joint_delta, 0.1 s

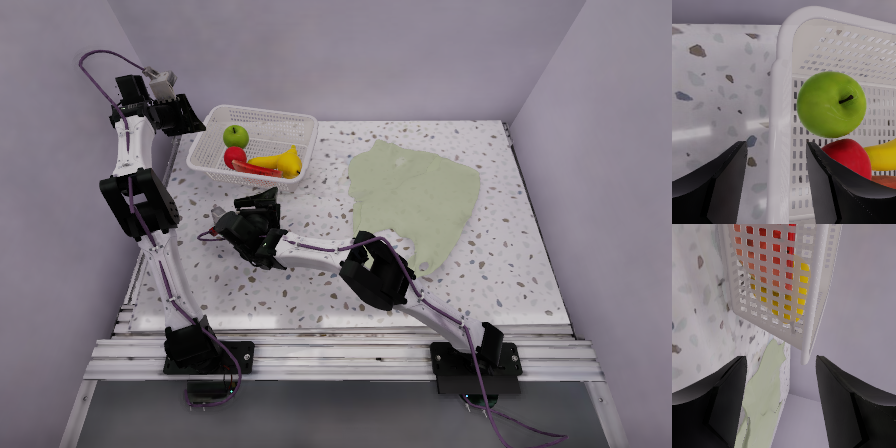R joints 66 151 121 -4 57 -60, 388 182 97, 95 8 -30, 30 1 95, 53. L joints 19 148 142 -38 31 5, 623 431 128, 76 -28 -59, -12 -95 30, 45. Camera -119 13 850, 50 0 -87, 0 -100 0

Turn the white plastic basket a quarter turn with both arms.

R504502522526524483499 L505496507506522498499
